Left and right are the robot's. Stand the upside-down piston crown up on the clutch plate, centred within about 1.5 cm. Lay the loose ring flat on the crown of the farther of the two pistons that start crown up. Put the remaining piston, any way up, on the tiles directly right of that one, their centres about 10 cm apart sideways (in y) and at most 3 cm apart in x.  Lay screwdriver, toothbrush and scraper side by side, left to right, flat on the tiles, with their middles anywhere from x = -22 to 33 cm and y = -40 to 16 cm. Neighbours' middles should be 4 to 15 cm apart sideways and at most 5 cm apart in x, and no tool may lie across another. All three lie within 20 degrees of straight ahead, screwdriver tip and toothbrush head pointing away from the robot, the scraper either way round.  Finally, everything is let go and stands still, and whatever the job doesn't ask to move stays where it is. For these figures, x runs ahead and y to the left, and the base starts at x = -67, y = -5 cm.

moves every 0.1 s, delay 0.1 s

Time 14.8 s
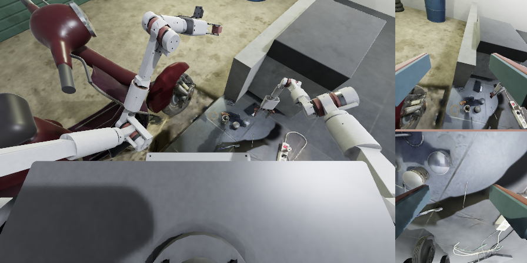C568 R620730376496598481598500482078e607604319 L516587406556544570582482446078e432616305 E500568

R500508504496500501500 L500491499
R501510505496500501500 L500491499
R501511505497500501500 L500491499
R501510504496500500500 L500491499
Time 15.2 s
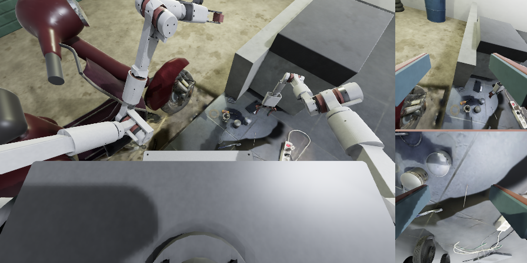C568 R619726379495597478598501481078e606603322 L515579408556544570582482445078e433612311 E500568

R500509504496500500500 L500491499
R500508504497500501500 L500490499
R501508504 L500490500
R501505503 L500491500
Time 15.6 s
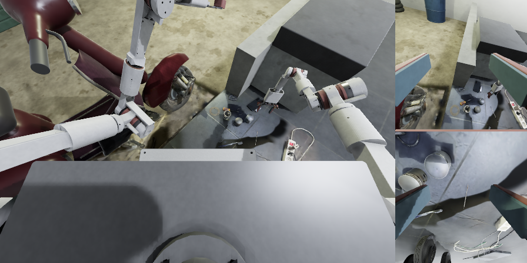C568 R621720375495597475598501481078e607601319 L516570403557544569581482445078e436607312 E500568

R500505502498500500500 L500491499
R500504502e501515503 L500490499
R500506503 L500491499
R501506502499499500500 L500493499
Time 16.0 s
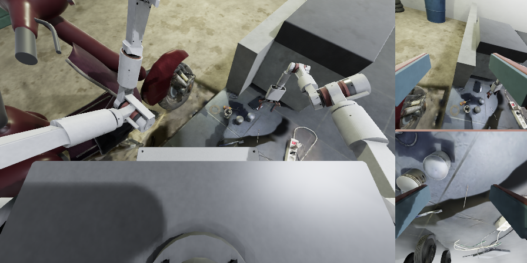C568 R621715377495596473598500482078e609599322 L516563403556544570582482446078e439602313 E500568

R500504501 L500493500
R500505502 L500494500
R500504502498500500500e504514502 L500494499
R500505502 L500495499
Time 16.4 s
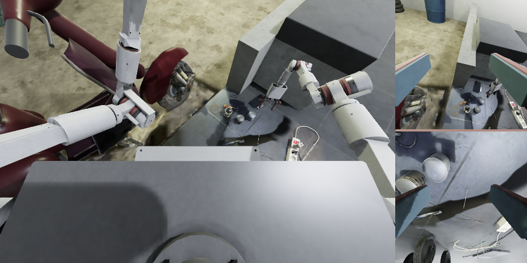C569 R623714374494596472598500480078e609600319 L519560402558544569581482444078e440600317 E500568

R500506502 L500495500
R500504502498500501500e508519499 L500495500
R501506502 L500495500
R501506502 L500495500
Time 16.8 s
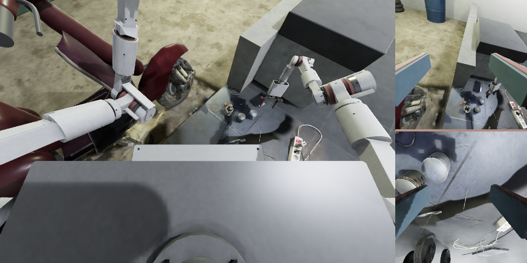C568 R622708376494595470598500482078e611598321 L517552403557544570582482445078e441594318 E500568

R501504502 L500494500
L500493499
L500493499
L500495500
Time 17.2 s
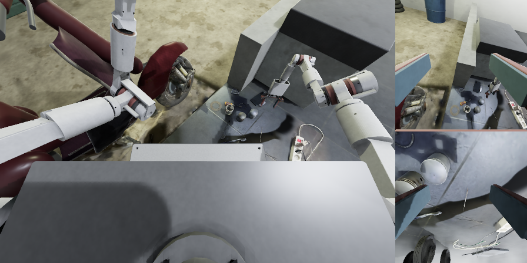C568 R623705378494595470598500482078e613596322 L518548404556544570582482445078e442590320 E500568

L500497500
hold
hold
hold
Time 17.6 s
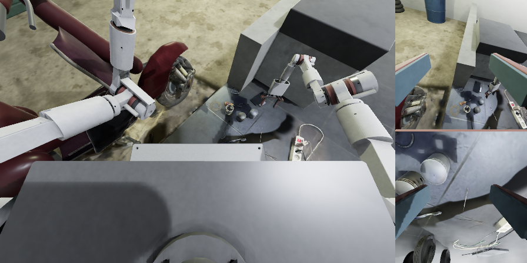C568 R623705378494595470598500482078e613596322 L518547404556544570582482445078e443589320 E500568

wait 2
R500501502501499500500e501501499
R500502506503495501500e504505497
R500504512505490502500e506508495
R497506516507486503500e508512492
R499508516509480501500e515519486
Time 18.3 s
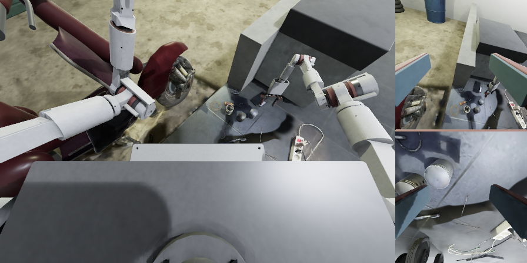C568 R622706383494597475600504493078e615599320 L518547404557544570582482445078e443589320 E500568

R496508516510476502500e519521482
R487508515511474504500e518521480
R480508510511472504500e519523478
R475509503510470505500e521522476
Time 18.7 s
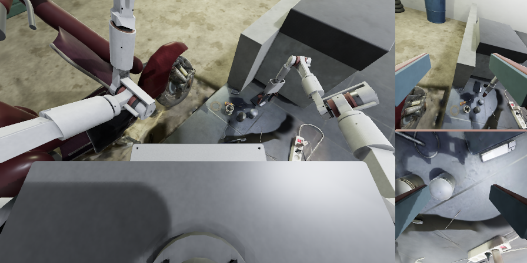C568 R617708390496599490595506531078e622607314 L518547404557544570582482445078e443589320 E500568

R469508497510468505500e521520476
R465508489509468504500e521519474
R462508480508469504500e520518474
R461507474507470504500e519516475
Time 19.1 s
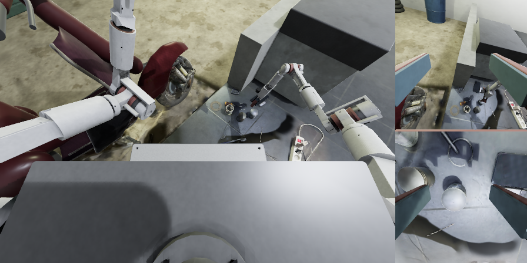C568 R603711389491600502569505572078e630615304 L518547404557544570582482445078e443589320 E500568

R462507470506473504500e517513477
R465506470504476504500e514511479
R471504471503480504500e511508483
R477502477503486503500e510506486
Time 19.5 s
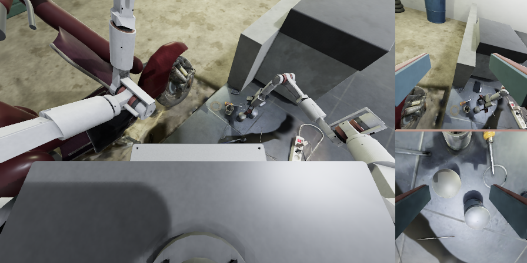C568 R586713377483598505536502593078e637620295 L518547404557544570582482445078e443589320 E500568

R488502485501492502500e506504492
R496501494e502502497
hold
hold
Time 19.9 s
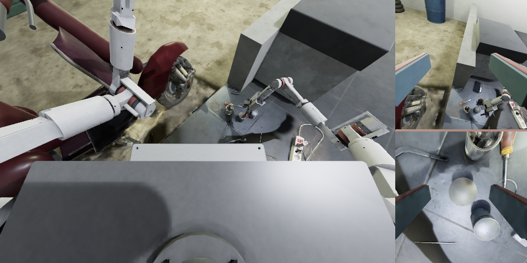C568 R581713372479598505526501597078e639621291 L518547404557544570582482445078e443589320 E500568

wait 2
R501509500e498502499
R504523501e493505498
R506525501e493506498
R503513499e496503499
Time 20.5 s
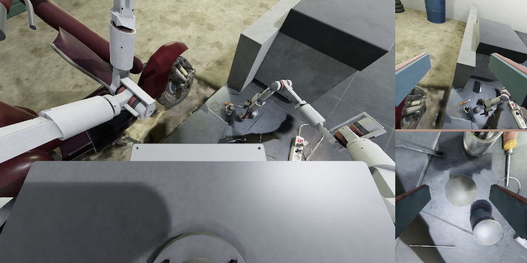C568 R583718373480598505526501597078e638622291 L518547404557544570582482445078e443589320 E500568

R500503499
hold
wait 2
R500506501
R500511501
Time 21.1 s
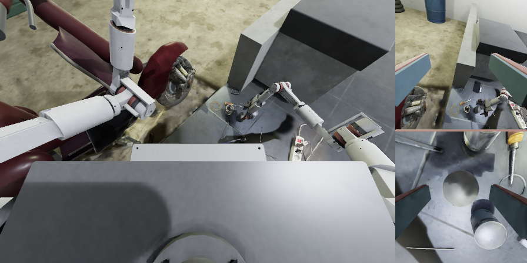C568 R584721373480598505526501597078e637623291 L518547404557544570582482445078e443589320 E500568

R500512500
R500509500
R500508500e492508496
R500508500e491508495
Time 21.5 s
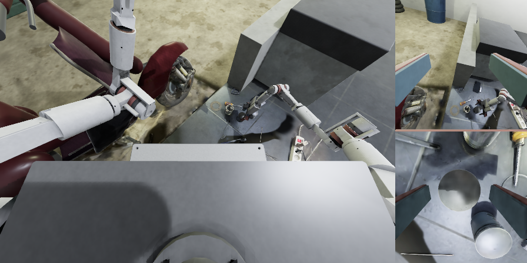C568 R584725373480598505526501597078e635624291 L518547404557544570582482445078e443589320 E500568

R498508499
R499507499
R499505499
R500502500500500500460
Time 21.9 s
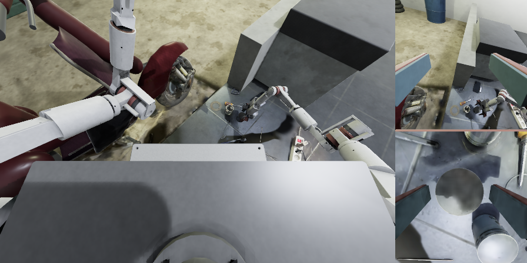C568 R583728373479598505526501597078e632626290 L518547404557544570582482445078e443589320 E500568

R500500500500500500460
R500500500500500500460
R500500500500500500460
R500500500500500500460
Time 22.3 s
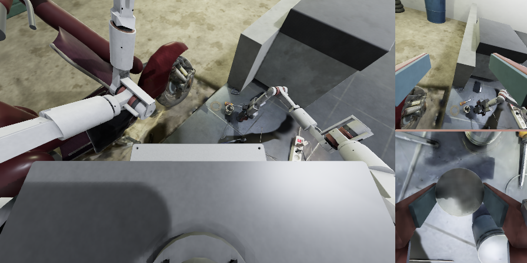C568 R583728373480598505526501597057e632626290 L518547404557544570582482445078e443589320 E500568

R500501500500500500460
R501495501
R501488501
R501490501
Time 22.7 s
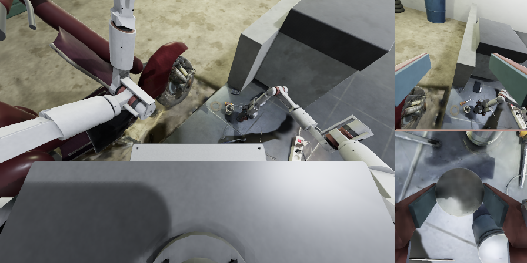C568 R584727372480598504526501597057e632626290 L518547404557544570582482445078e443589320 E500568

R502491502
R502489501
R501492501
R501498501
